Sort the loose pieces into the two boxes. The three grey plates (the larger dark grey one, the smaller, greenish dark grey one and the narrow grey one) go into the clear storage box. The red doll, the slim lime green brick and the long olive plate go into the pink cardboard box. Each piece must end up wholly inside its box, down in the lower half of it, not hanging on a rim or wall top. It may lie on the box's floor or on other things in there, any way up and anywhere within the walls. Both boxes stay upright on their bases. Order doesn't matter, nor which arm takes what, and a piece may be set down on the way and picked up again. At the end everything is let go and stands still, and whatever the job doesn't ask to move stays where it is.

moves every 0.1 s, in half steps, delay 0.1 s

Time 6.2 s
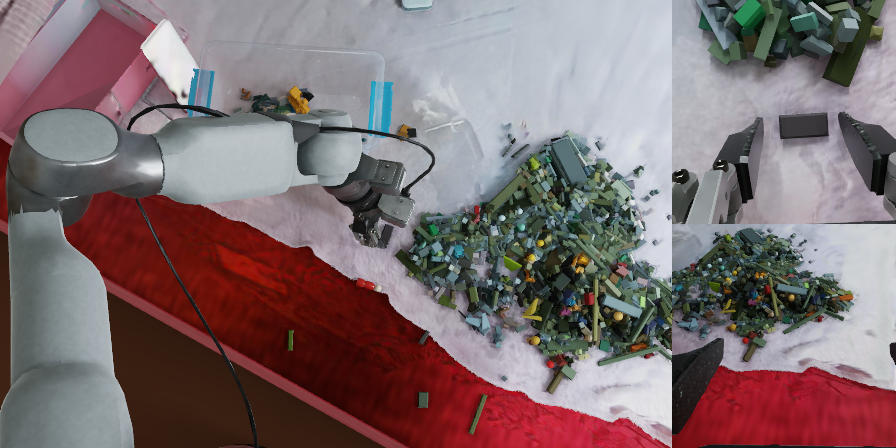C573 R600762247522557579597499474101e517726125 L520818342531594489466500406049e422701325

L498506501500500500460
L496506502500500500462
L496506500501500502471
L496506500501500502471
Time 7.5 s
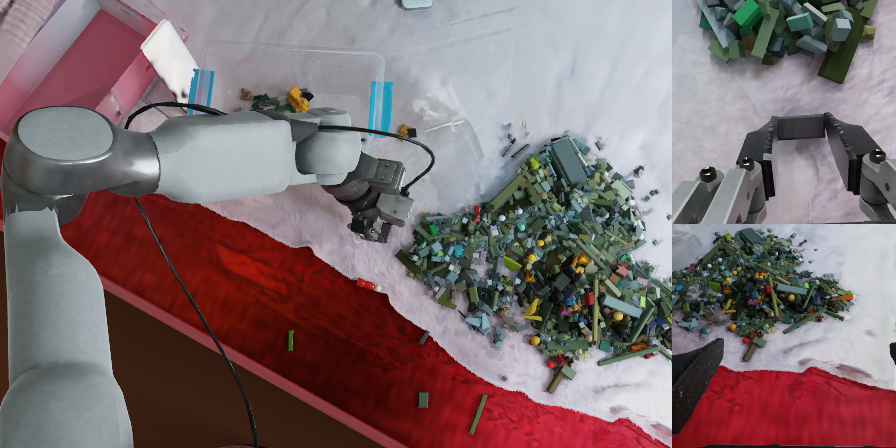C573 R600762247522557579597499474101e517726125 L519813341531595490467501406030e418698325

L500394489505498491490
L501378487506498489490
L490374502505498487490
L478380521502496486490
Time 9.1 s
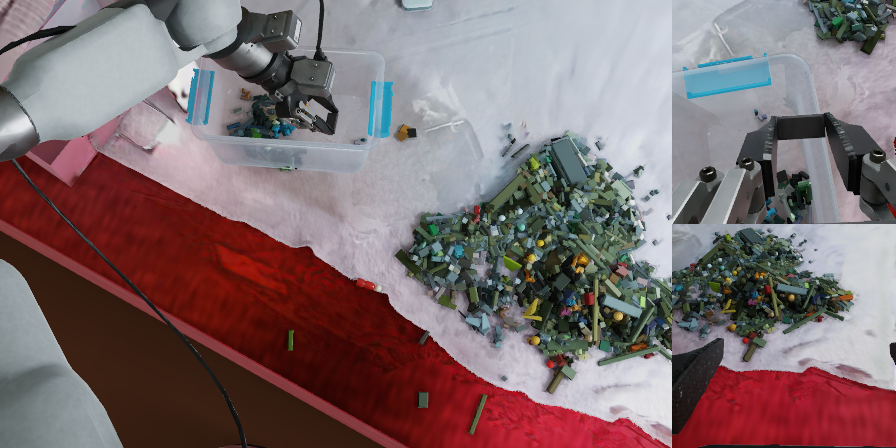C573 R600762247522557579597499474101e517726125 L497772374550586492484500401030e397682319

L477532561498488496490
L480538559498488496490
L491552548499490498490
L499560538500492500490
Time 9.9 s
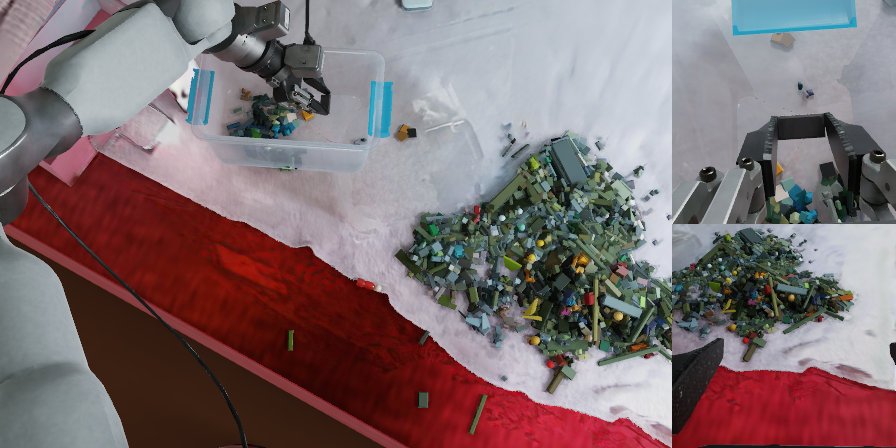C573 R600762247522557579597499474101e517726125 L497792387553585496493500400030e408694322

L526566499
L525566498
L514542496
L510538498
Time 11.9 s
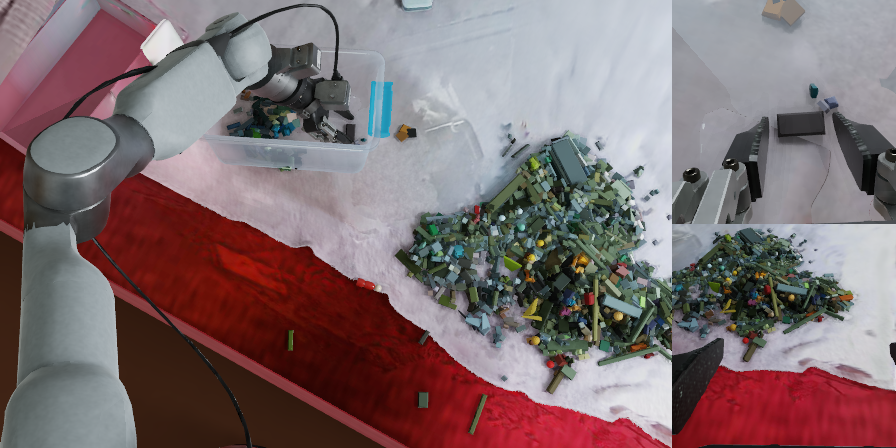C573 R600762247522557579597499474101e517726125 L506816387553585496493500400042e424708323

L503500497
hold
hold
hold
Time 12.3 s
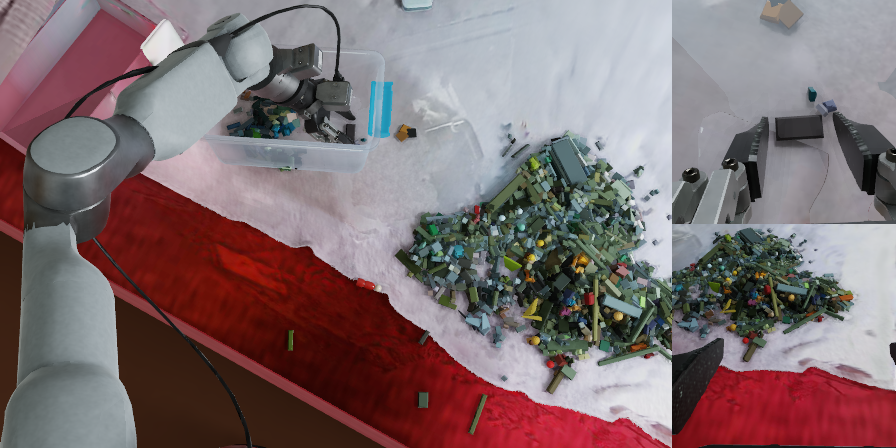C573 R600762247522557579597499474101e517726125 L506816386553585496493500400042e423707323

L494484501
L487466501
L476438506
L475420507
L470398507502496499500
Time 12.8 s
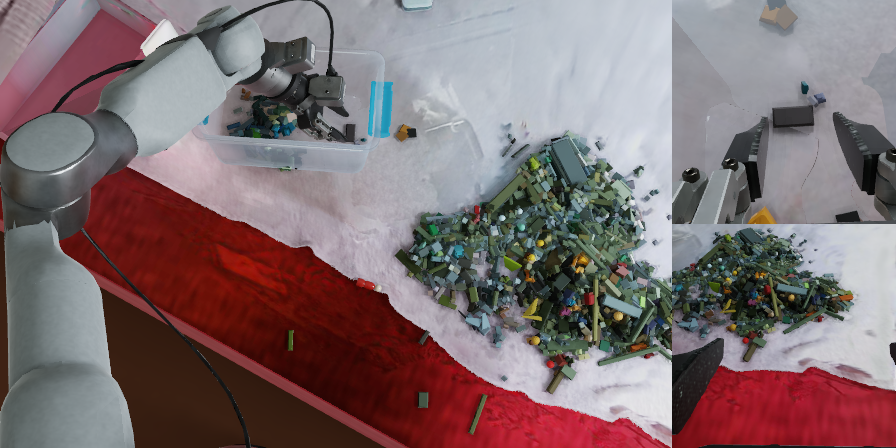C573 R600762247522557579597499474101e517726125 L500805387552585496494499400042e414701322

L469386505
L469376505502496499500
L471376504502494499500e436462478
L491386471503494497500e429470468
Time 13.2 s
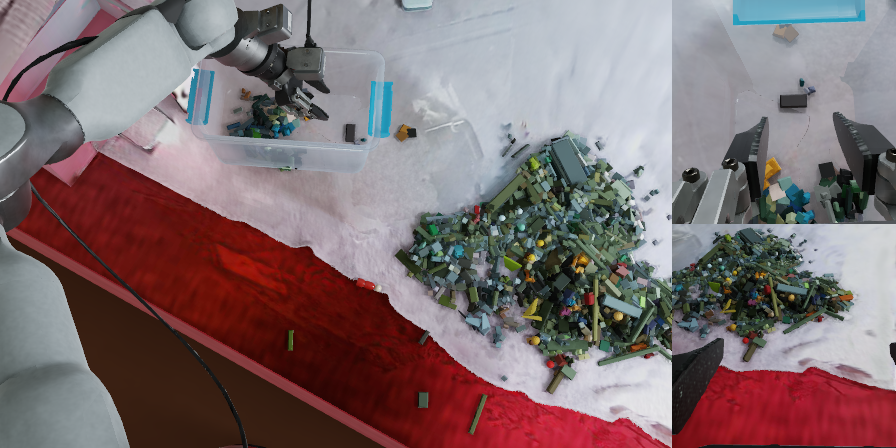C573 R600762247522557579597499474101e517726125 L493785387551586498498499400042e403693320

L513394440502494495500
L530442419
L541472429499504494500
L539496430498502495500
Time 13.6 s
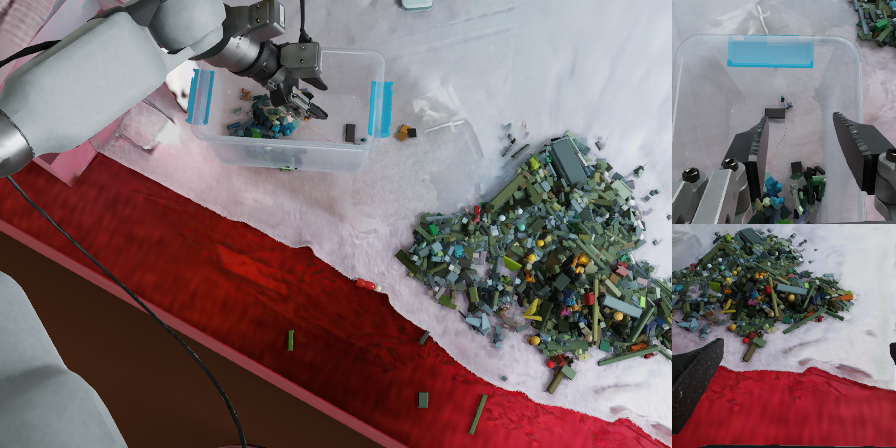C573 R600762247522557579597499474101e517726125 L498772376554584500500500400042e392689314

L531504432
L533502433498500496500
L535500432
L532502433498502496500
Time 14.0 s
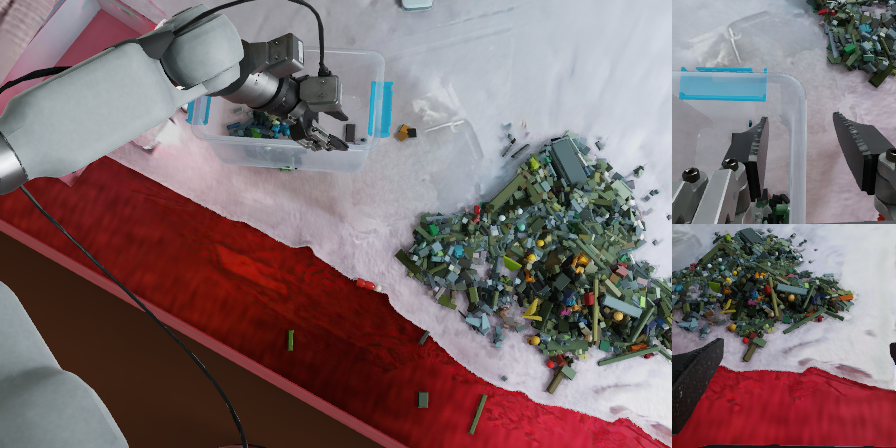C573 R600762247522557579597499474101e517726125 L504772364555583500502499400042e390690312

L535500432498502495500
L533500433
L531502432498500496500
L533502431
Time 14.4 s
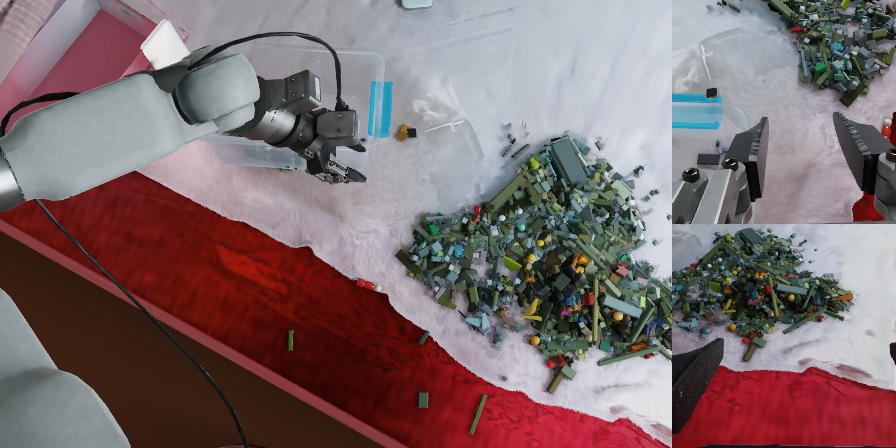C573 R600762247522557579597499474101e517726125 L511772351558581500502498400042e388691311

L529504432497500497500
L531508432
L528514431
L526520425498504501500e508500508
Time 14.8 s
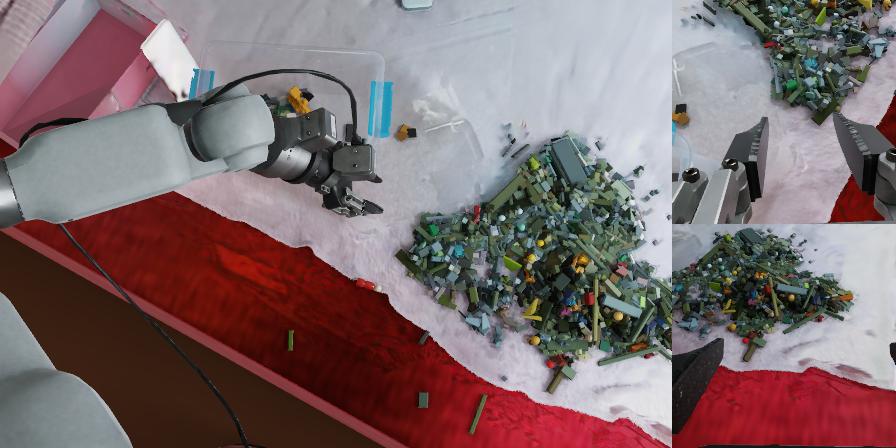C573 R600762247522557579597499474101e517726125 L516774339559581500503498400042e388693310

L524524426e511498510
L519530430500506504500
L517534431501506506500
L517536431498504505500
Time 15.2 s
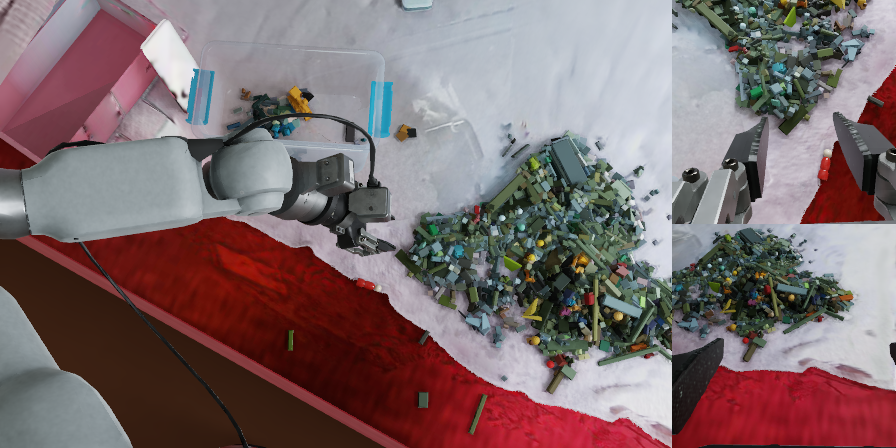C573 R600762247522557579597499474101e517726125 L520779327557582499500499400042e390694311

L515538430498504505500
L513538431498504505500e524506515
L512538429498504505500e529502520
L512536433501504506500
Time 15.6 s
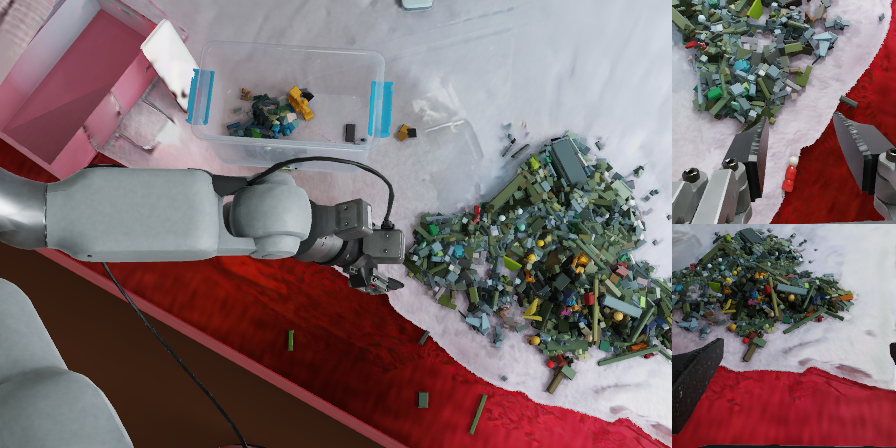C573 R600762247522557579597499474101e517726125 L523787314554584498499498400042e394698313

L515534434501504506500
L515536430498506505500
L512538429498504505500e539510520
L511538432499504507500e545506524
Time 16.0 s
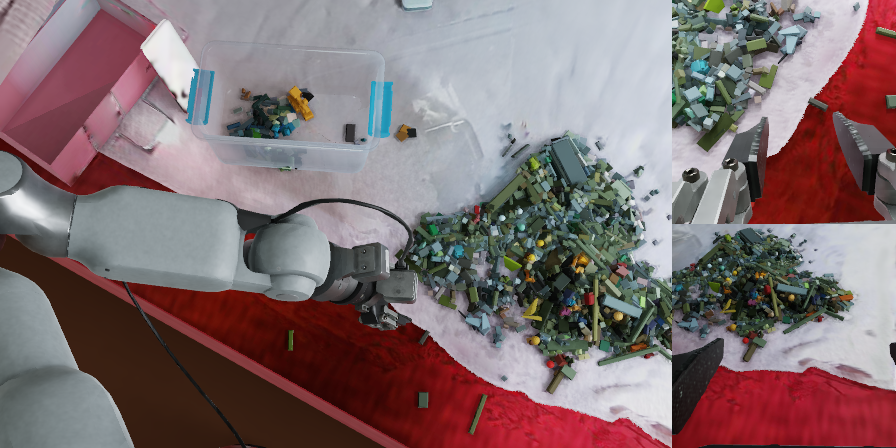C573 R600762247522557579597499474101e517726125 L526794303551586497498498400042e401702316

L512536433501506506500
L514536437500504504500
L509538432498504505500
L510538430499504507500e556518517
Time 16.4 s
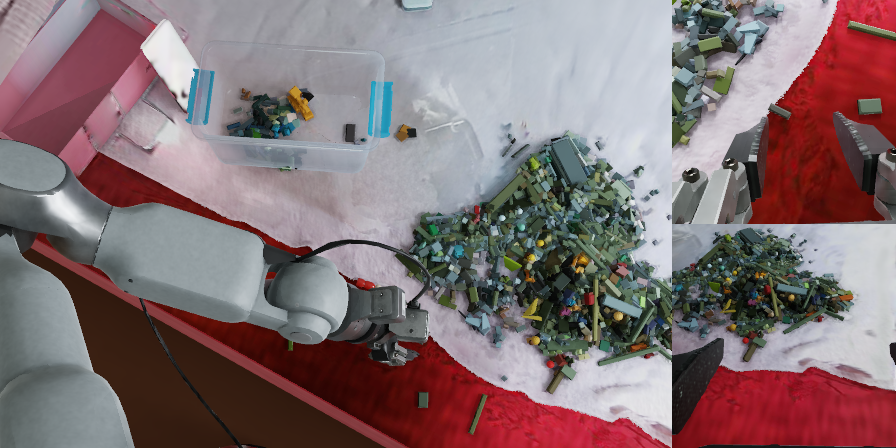C573 R600762247522557579597499474101e517726125 L529800291548588497495499400042e409706319

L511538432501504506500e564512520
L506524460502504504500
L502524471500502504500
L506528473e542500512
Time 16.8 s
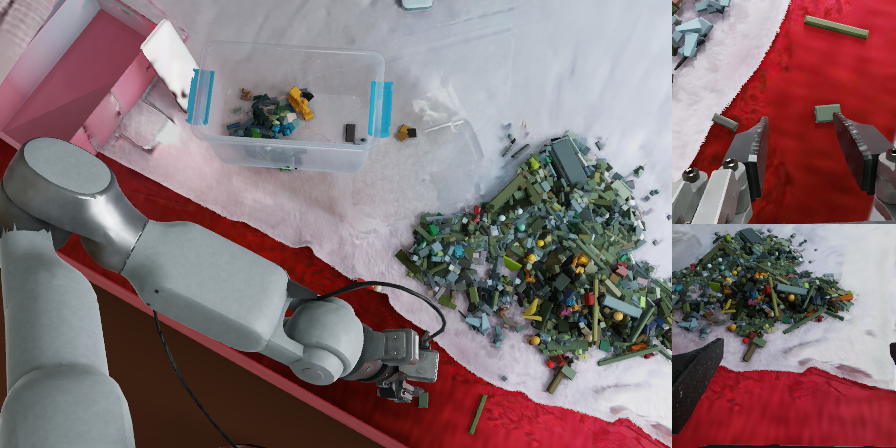C573 R600762247522557579597499474101e517726125 L531805282545589497494500400042e418709321

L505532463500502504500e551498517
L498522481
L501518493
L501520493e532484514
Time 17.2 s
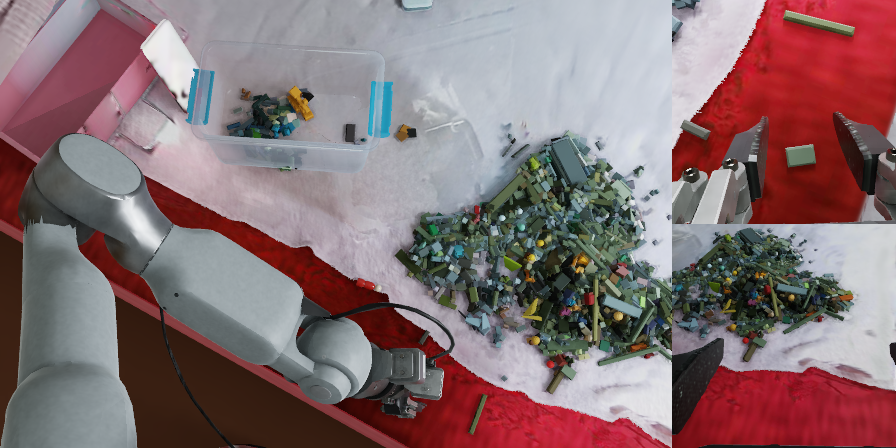C573 R600762247522557579597499474101e517726125 L532810277544590497493500400042e425709323

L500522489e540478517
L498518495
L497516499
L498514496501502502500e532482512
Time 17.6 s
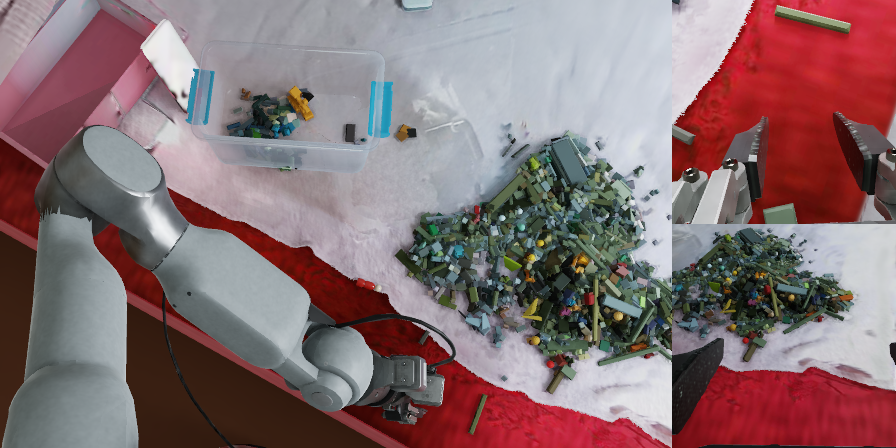C573 R600762247522557579597499474101e517726125 L533813275544590496493500400042e431707325

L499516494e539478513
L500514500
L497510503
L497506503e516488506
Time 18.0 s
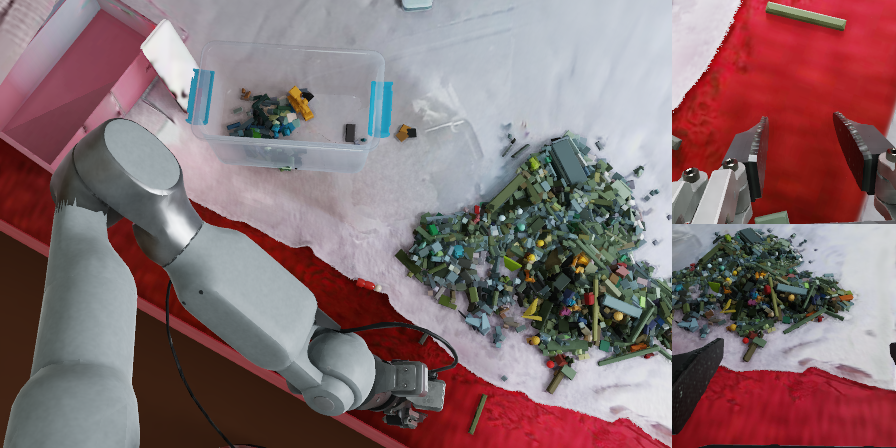C573 R600762247522557579597499474101e517726125 L533815273543590496492500400042e435705326

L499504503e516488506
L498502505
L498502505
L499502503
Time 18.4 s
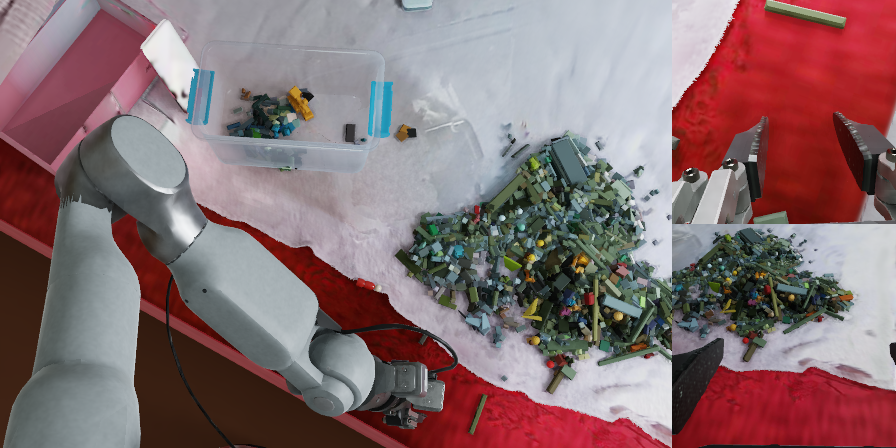C573 R600762247522557579597499474101e517726125 L533815273543590496492500400042e436704326

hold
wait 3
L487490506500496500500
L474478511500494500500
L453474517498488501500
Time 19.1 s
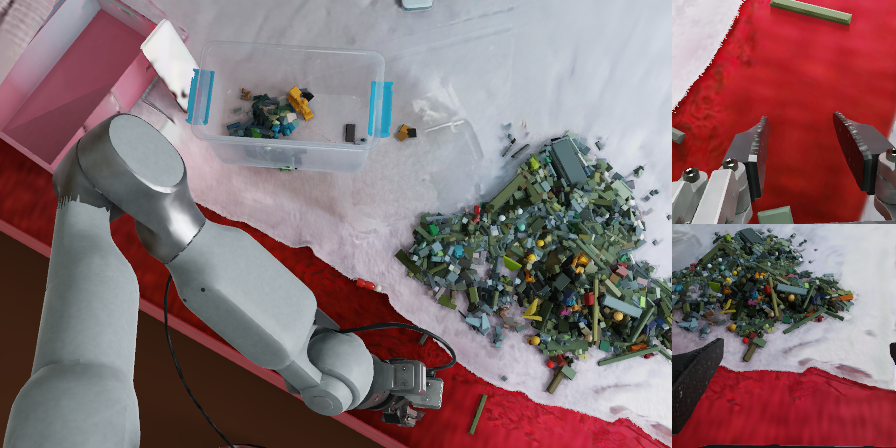C573 R600762247522557579597499474101e517726125 L530814275543590498494500400042e434702327

L446478517498486501500e451468504
L458488510498492501500e471472504
L466498508500494500500
L468504512500492500500
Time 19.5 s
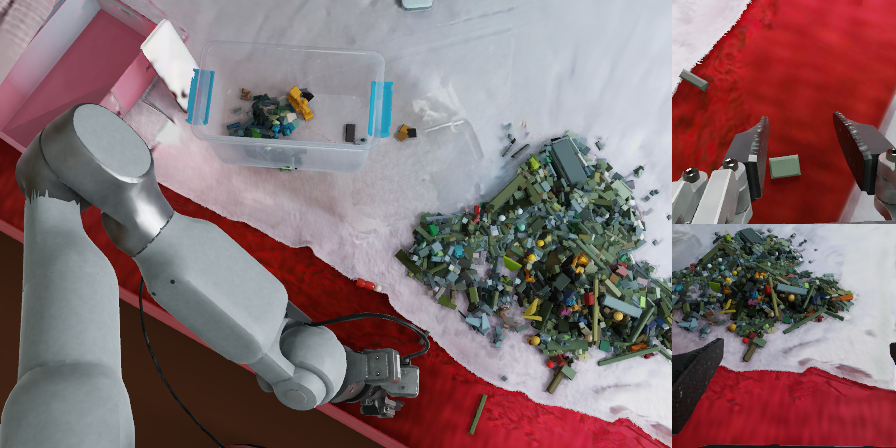C573 R600762247522557579597499474101e517726125 L523811278543590500501500400042e426698327

L466508508500494500500
L473506503500496500500
L476506500498496501500
L486502498
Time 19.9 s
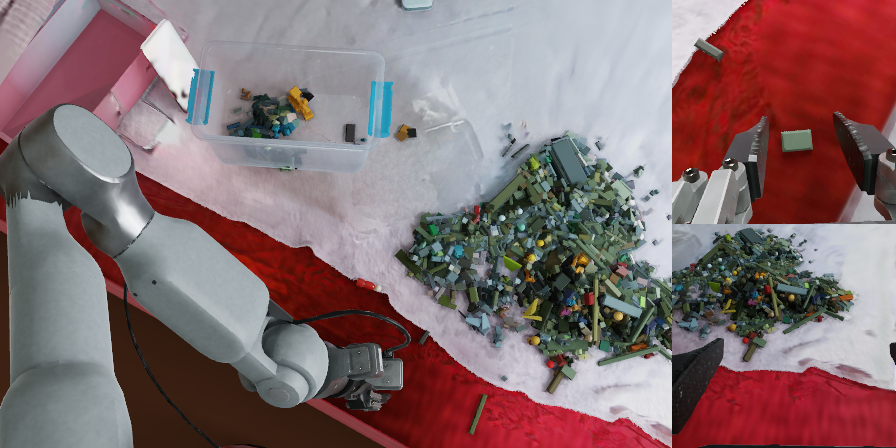C573 R600762247522557579597499474101e517726125 L517812281543590503505500400042e422697326

L488504499498498501500
L488506499
L487508499500496500500
L485510500
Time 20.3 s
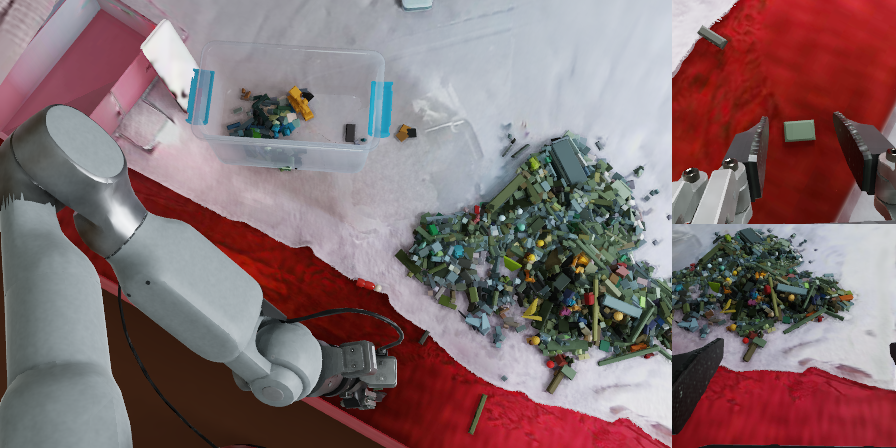C573 R600762247522557579597499474101e517726125 L516813281543590503507500400042e420697326

L484510498
L488506499
L495504498
hold
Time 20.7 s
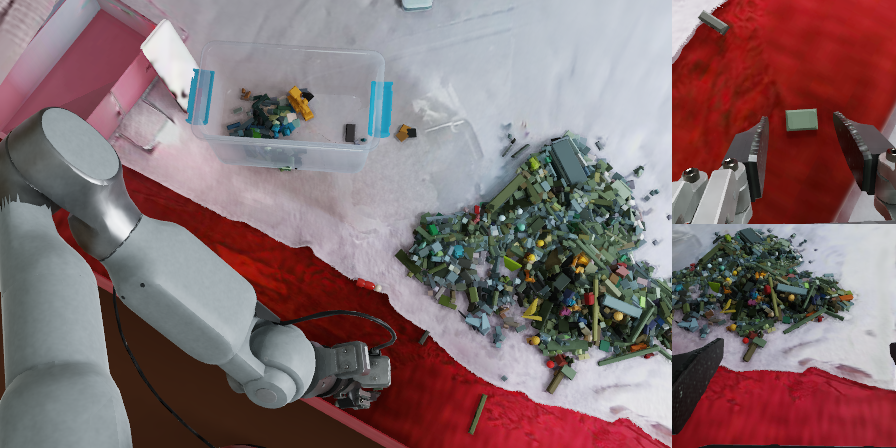C573 R600762247522557579597499474101e517726125 L514814281543590503508500400042e419698325

hold
hold
hold
hold
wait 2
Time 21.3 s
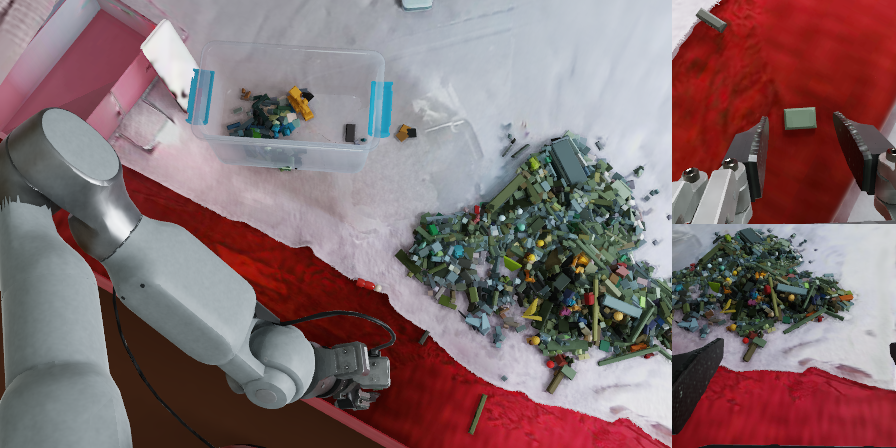C573 R600762247522557579597499474101e517726125 L514815281543590503508500400042e419698325

hold
L500504500
L500510500
L502514499
L501514497
L500514496
L500512496
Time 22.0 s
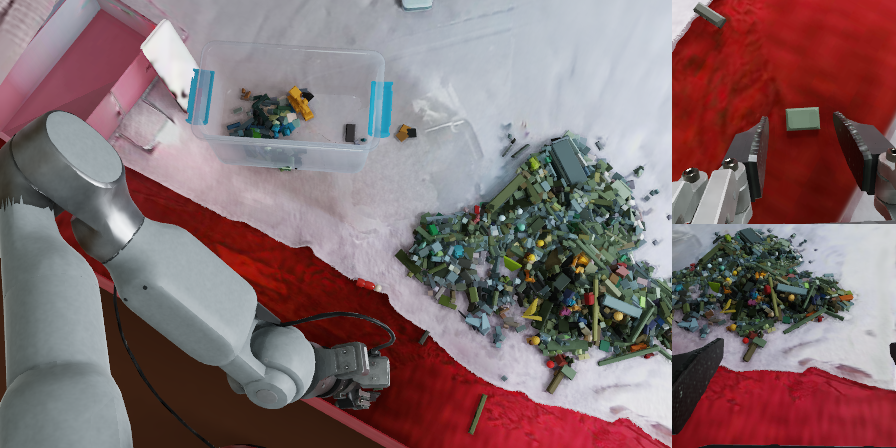C573 R600762247522557579597499474101e517726125 L514817282543590504508500400042e420699325

L500510496
L501508497
L499508498
L498508496
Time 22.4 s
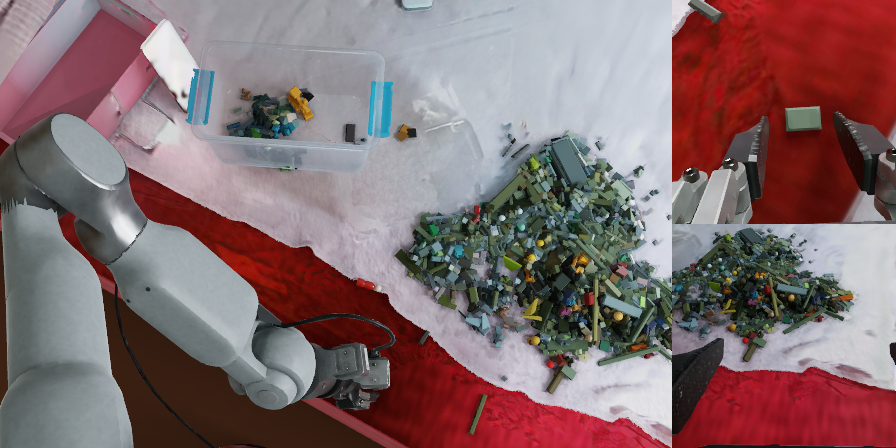C573 R600762247522557579597499474101e517726125 L514819282543590504508500400042e420700325

L498508496
L500508496
L501508497
L500508496
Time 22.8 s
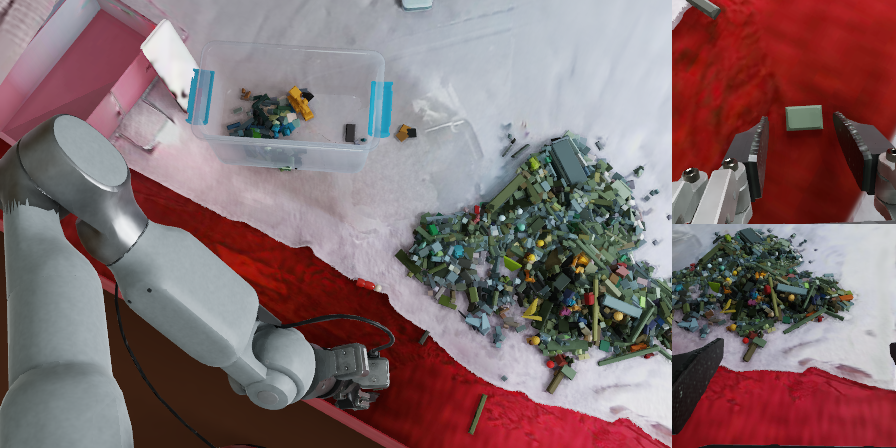C573 R600762247522557579597499474101e517726125 L514820281543590503508500400042e421701325

L497510497
L500500500
L500500500500500500500
hold
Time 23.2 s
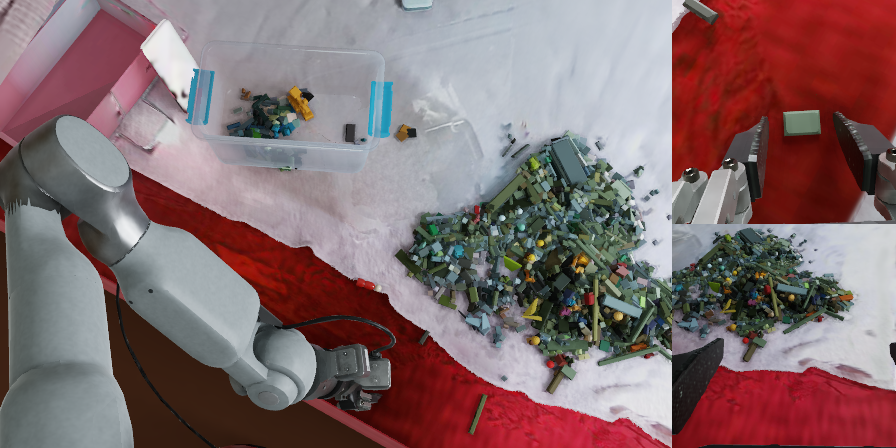C573 R600762247522557579597499474101e517726125 L515820281544590503508500400042e421701325

hold
L497504499500500500460
L497506499500500500460
L497506499500500500469
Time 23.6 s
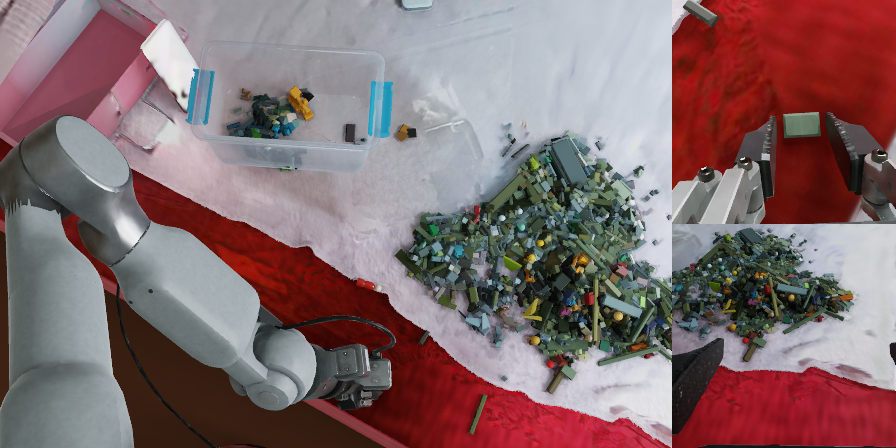C573 R600762247522557579597499474101e517726125 L515819281544590503508500400022e421701325

L496504500501500502479
L496504500501500502479
L496504500501500502479
L496504500
L496504500
L496504500
L496504500
L494488507
L492470512
L492446532500502500490
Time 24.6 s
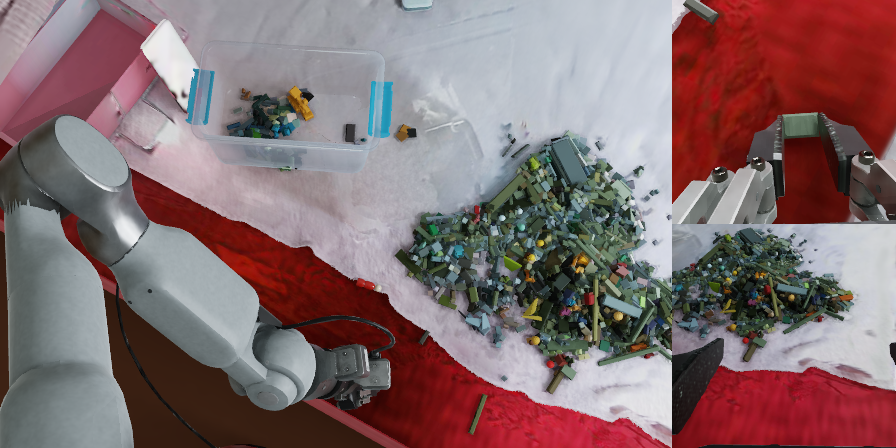C573 R600762247522557579597499474101e517726125 L514818282543590504508500400022e419698325

L495432544
L489426575501504497490
L487424589
L482424607504504498490
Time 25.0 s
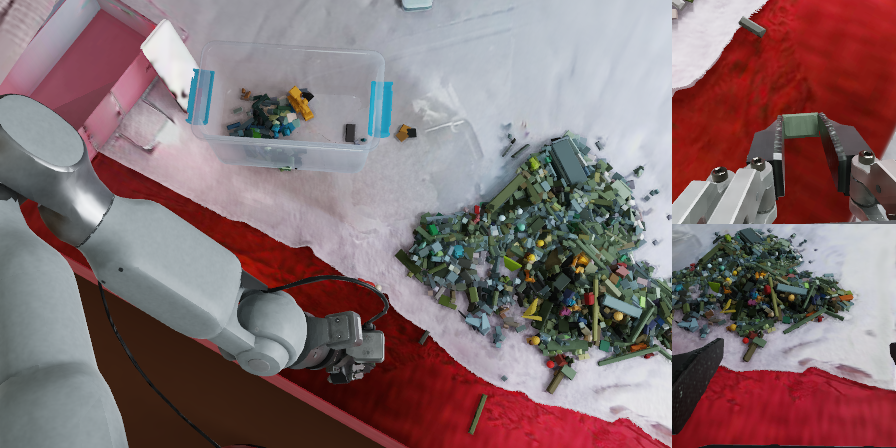C573 R600762247522557579597499474101e517726125 L511805294543590501505499400022e409686324

L483424604
L482426607504504498490
L483426608504504498490
L482426611504504498490
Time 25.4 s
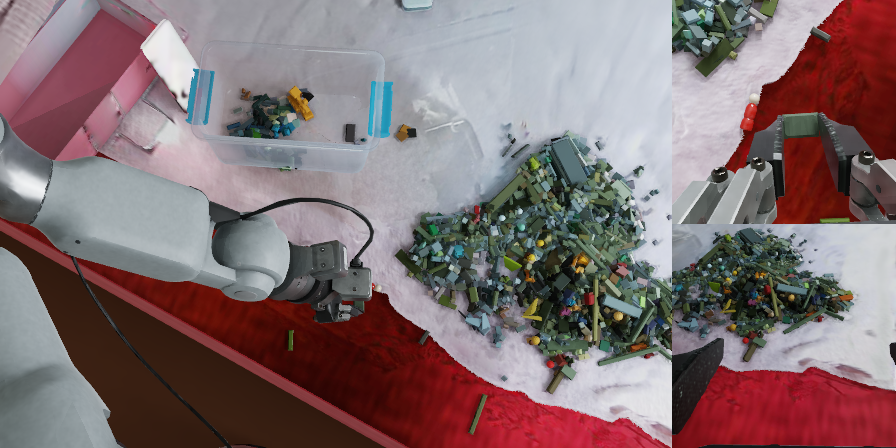C573 R600762247522557579597499474101e517726125 L507791312544590499501498400022e398673319

L481426609
L480426612504502498490
L479426610502504499490
L482440598
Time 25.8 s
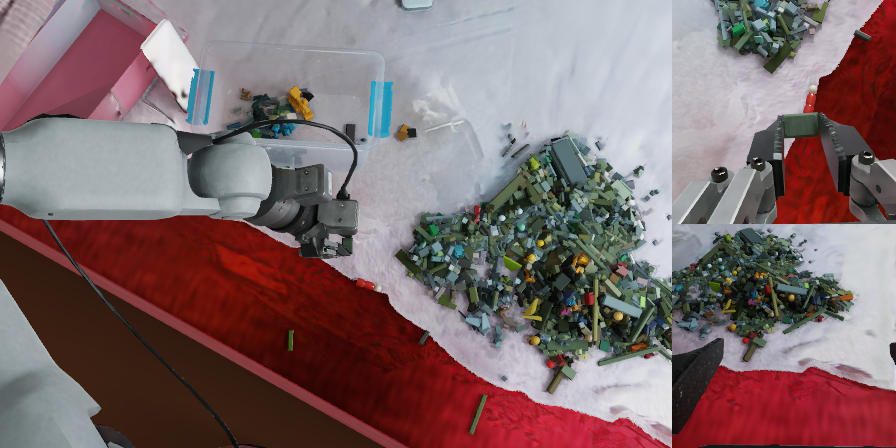C573 R600762247522557579597499474101e517726125 L502777331544590496496498400022e392666315

L485452585504500500490
L484466573e507472501
L485474575502502499490e513472505
L481486576
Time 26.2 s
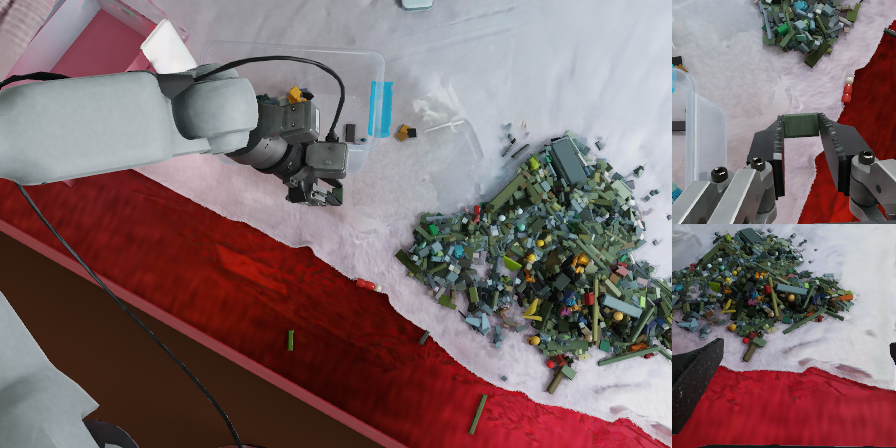C573 R600762247522557579597499474101e517726125 L499770345544590496495498400022e392662315

L478492580
L480498577
L481502574503502501490
L480506573
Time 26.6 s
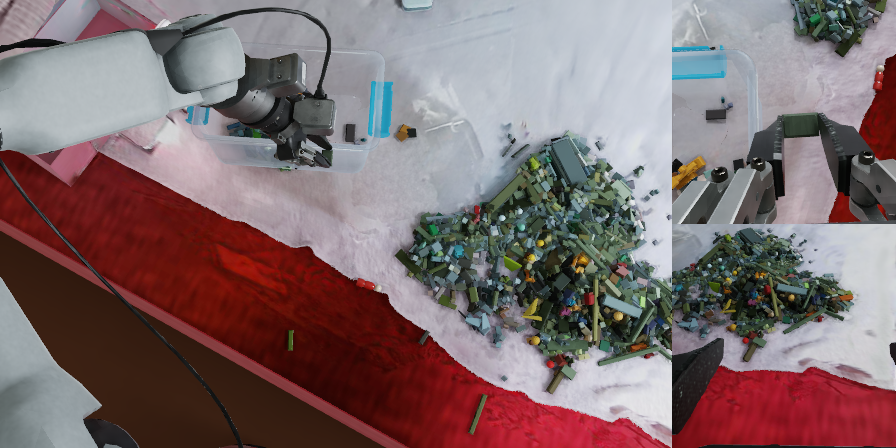C573 R600762247522557579597499474101e517726125 L495769360544590497494499400022e395660317

L477508571
L477508571
L477508571
L477512571
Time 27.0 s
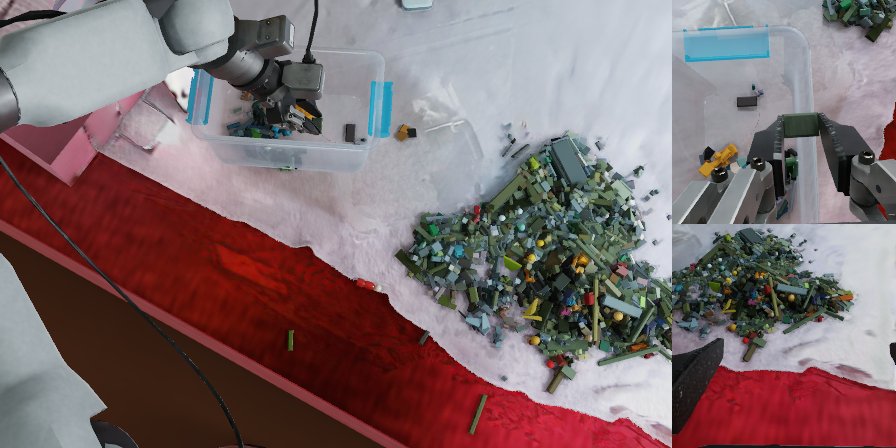C573 R600762247522557579597499474101e517726125 L491770373544590496494499400022e401661320

L480516573500502500490
L487532565
L494548560e541542523
L504562533e533548520
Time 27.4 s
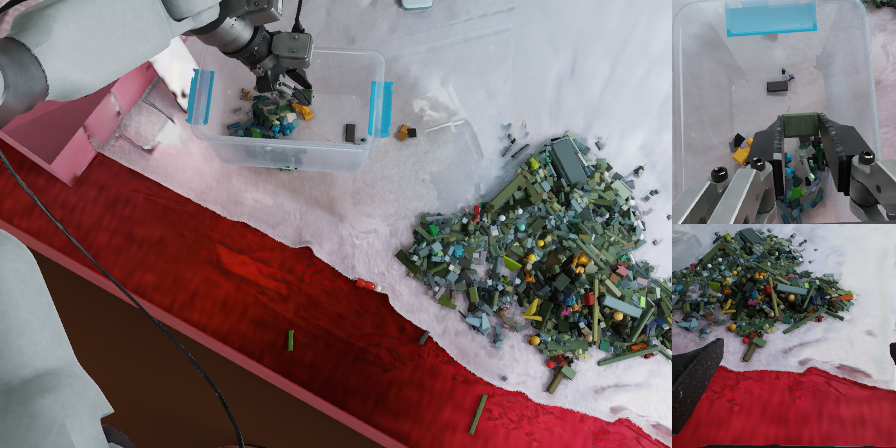C573 R600762247522557579597499474101e517726125 L488776385544590496492499400022e408665324

L512566517
L518568505
L519568504
L519568503
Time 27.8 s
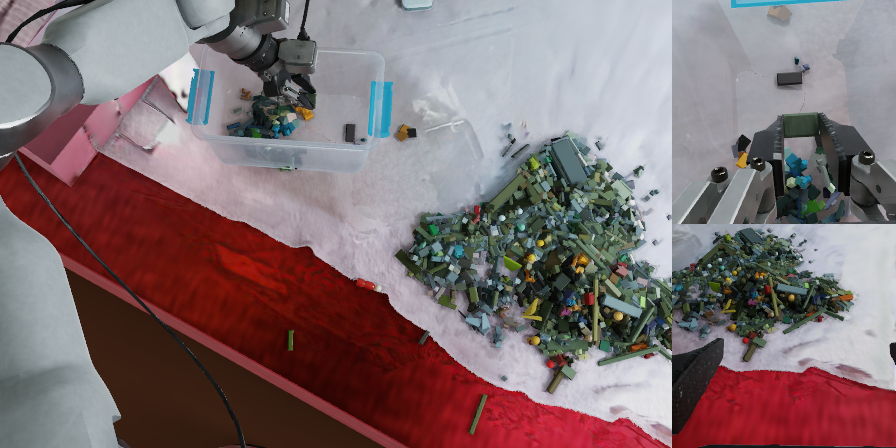C573 R600762247522557579597499474101e517726125 L490790387544590496493499400022e415673327

L518568501
L521568502e528554505
L521564502e528556503
L518540501
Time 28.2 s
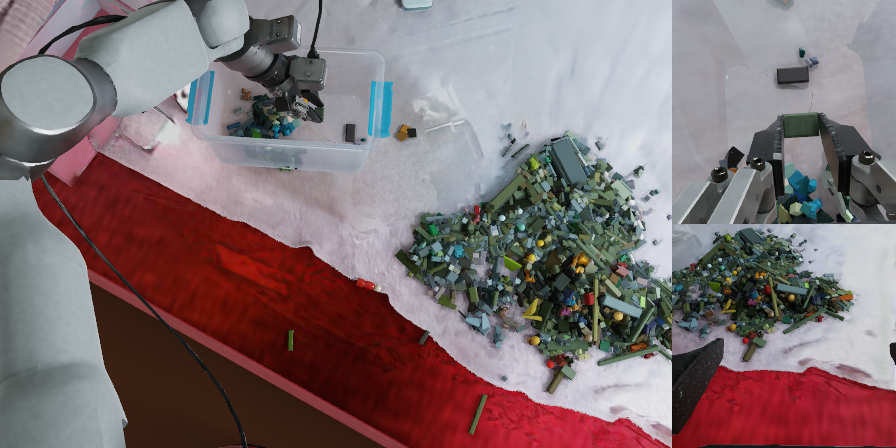C573 R600762247522557579597499474101e517726125 L493803388544590496493499400022e421682329

L515532500
L517530503
L517534499
L514528498
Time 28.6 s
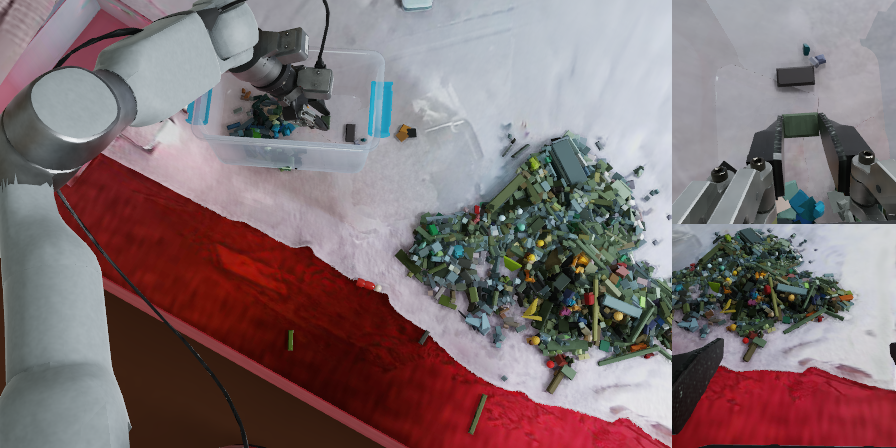C573 R600762247522557579597499474101e517726125 L496810388544590496492499400022e424687329

L512518501
L512512501
L512510501
L511512500
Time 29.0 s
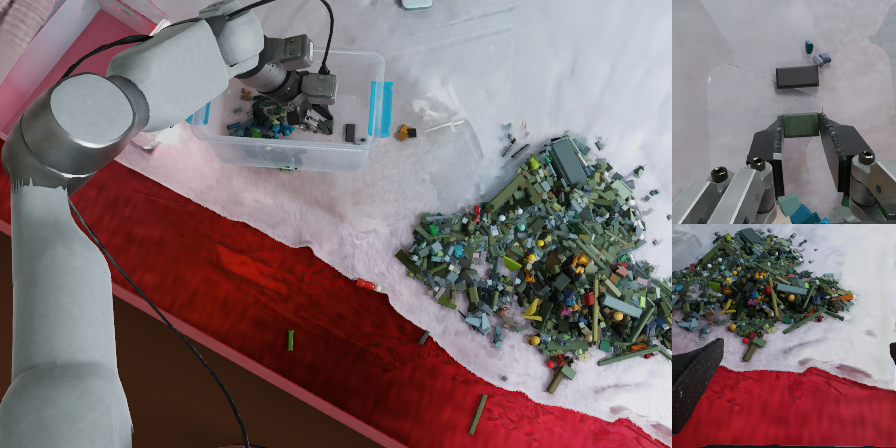C573 R600762247522557579597499474101e517726125 L497813388543590496493499400022e427690329

L512512497
L512510497
L513510499
L511506500502500499514
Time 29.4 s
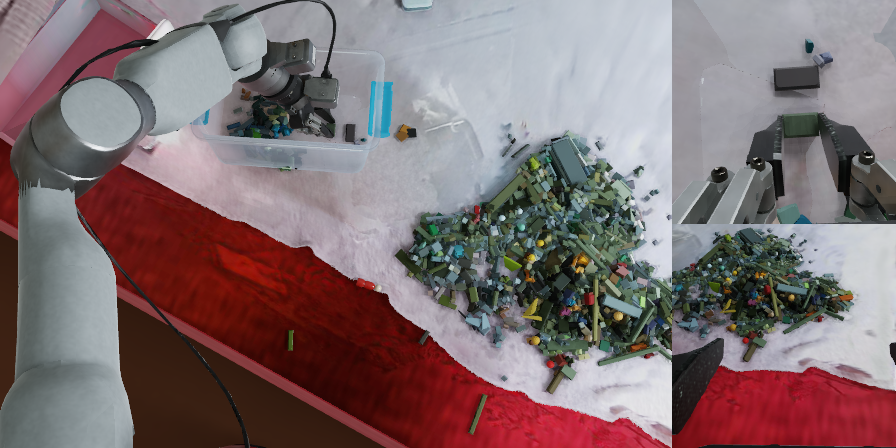C573 R600762247522557579597499474101e517726125 L497816388543590496493499400022e429692329

L509502500502500499513
L508500499500502500511
L504498500
L504498500
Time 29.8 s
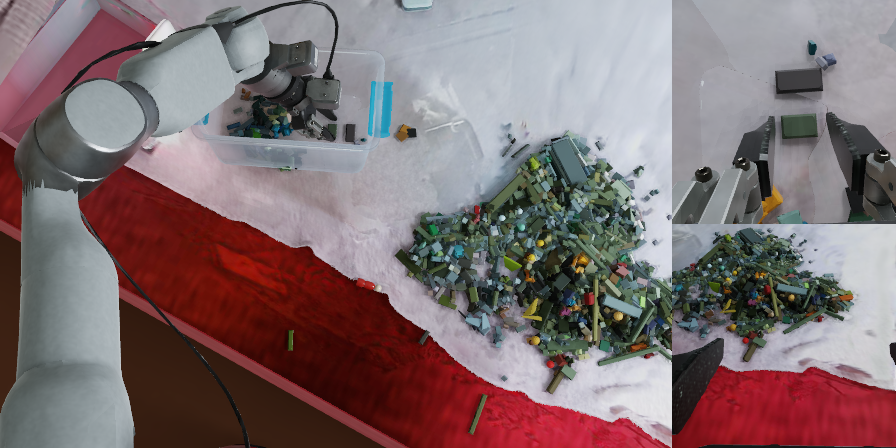C573 R600762247522557579597499474101e517726125 L498816388543590496493500400034e429692329

L504500498
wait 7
L494482501
L487466501
L476438506501498497500
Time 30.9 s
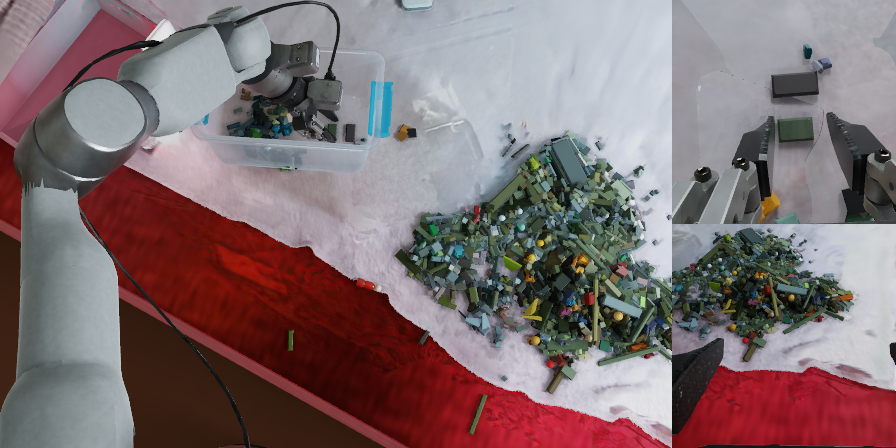C573 R600762247522557579597499474101e517726125 L498813387544590496492499400034e426690329

L470422507501496497500
L463402505500494496500
L465388505501492493500
L462382504501488493490e402452467
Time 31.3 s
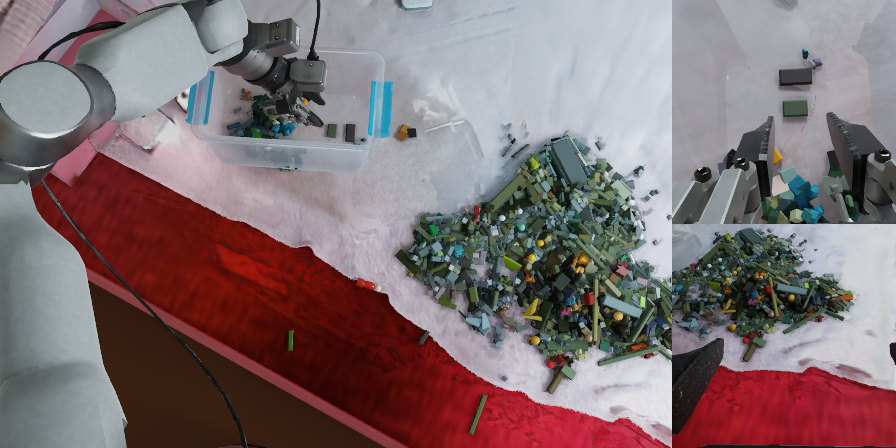C573 R600762247522557579597499474101e517726125 L491796389546589498496500400034e414680326

L463382501501488493490e403464460
L493388479501480488492
L512398462504472489500
L532440435501474493500
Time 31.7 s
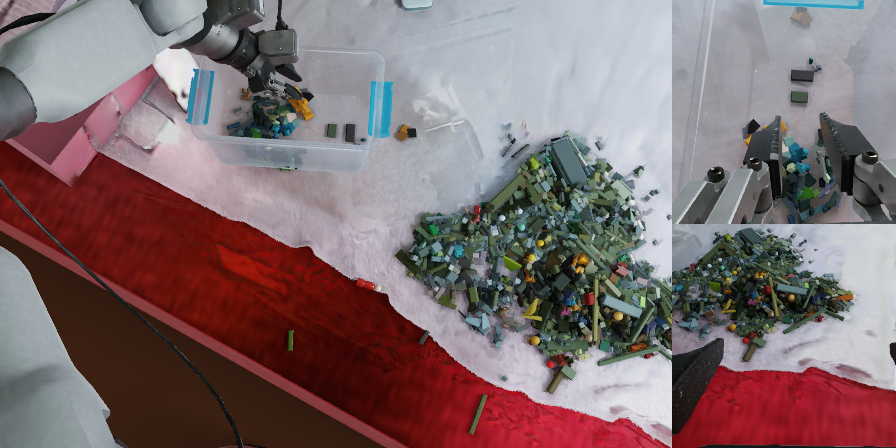C573 R600762247522557579597499474101e517726125 L485776387549587507513501401024e397673319

L545472430499476494500
L548494426498478496500
L543500429499476498500
L543502429497476499500
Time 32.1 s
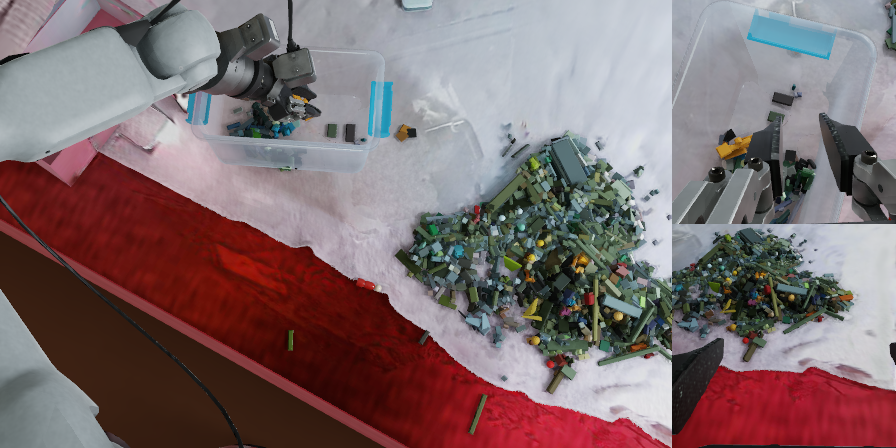C573 R600762247522557579597499474101e517726125 L494772376549586518532502405024e389673313

L542502427497478499500
L541502429499478498500
L541502429499478498500
L541504429497478499500
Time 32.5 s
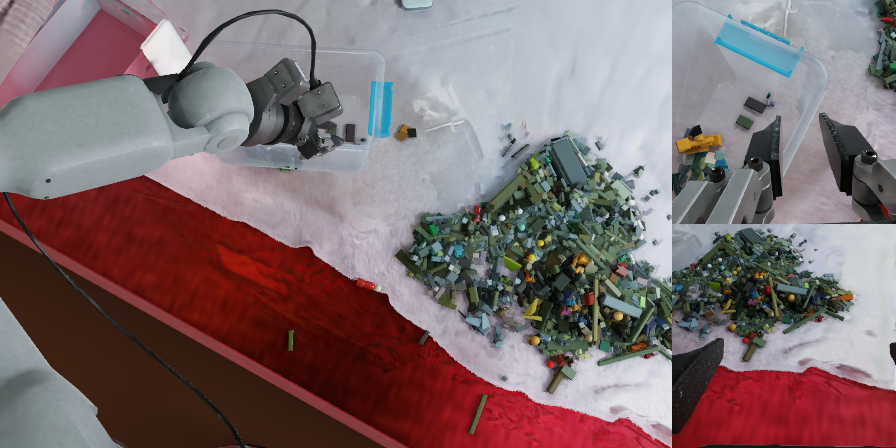C573 R600762247522557579597499474101e517726125 L501773364545585527549501413024e388675313

L543502430499478498500
L543504430499478498500
L542510427497480499500e538506527
L540518427497484499500e547510532
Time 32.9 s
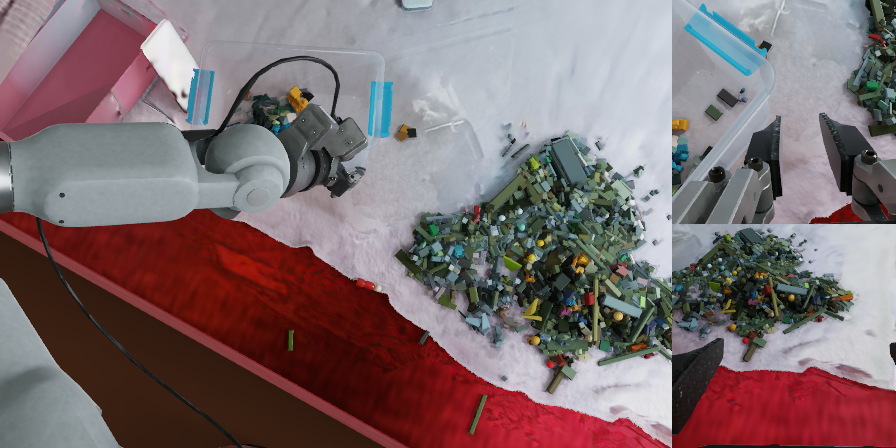C573 R600762247522557579597499474101e517726125 L509774352541585534564500423024e393678316

L535524430498486501500
L529532432497488503500
L527540429495490504500
L525542434495492504500
